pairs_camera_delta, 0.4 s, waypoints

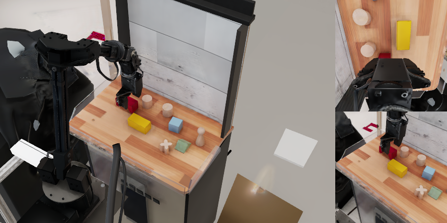R -103 -36 1092, -1 67 74, -57 61 -56, 49. Camera 843, 0 -68 -74

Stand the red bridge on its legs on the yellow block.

position x=-14 y=-12 z=+26 rotation rx=-0.2 ry=+0.6 rz=-0.1 grip=+1
